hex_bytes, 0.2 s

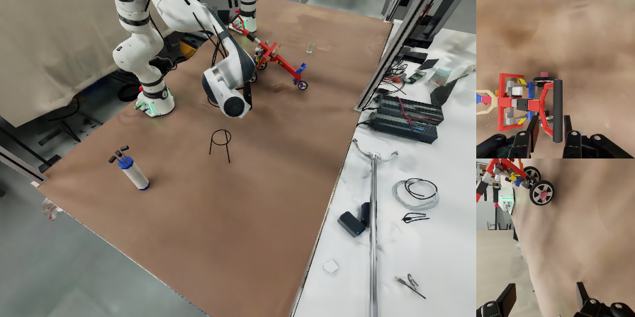R -71 659 823, -14 52 84, 12 86 -50, 74. L -32 476 1309, 15 93 -34, -85 30 43, 32. Camera 852, -1 82 57, 100 2 0

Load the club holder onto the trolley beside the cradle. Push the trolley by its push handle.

60D90B6937ED76799D2977EF83A8988147E37F9A43
